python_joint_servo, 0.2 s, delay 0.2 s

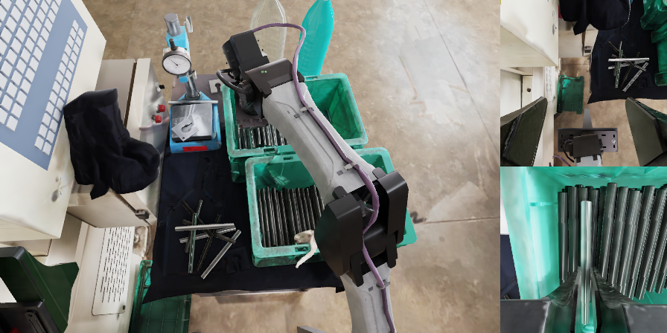R joints 23 132 127 -55 7 18, 498 -29 132, 49 8 -87, 6 -100 -5, 10. L joints 8 48 93 -81 7 5, 155 234 369, 81 -1 -59, -1 -100 0, 87. Camera 107 -10 706, 43 -2 -90, -5 -100 0
right.servo_j([0.403, 2.305, 2.212, -0.966, 0.120, 0.322])
right.gripper.move(0.010)
left.servo_j([0.138, 0.844, 1.618, -1.407, 0.116, 0.089])
left.gripper.move(0.087)

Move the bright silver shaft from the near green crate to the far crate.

right.servo_j([0.401, 2.308, 2.218, -0.960, 0.131, 0.323])
right.gripper.move(0.000)
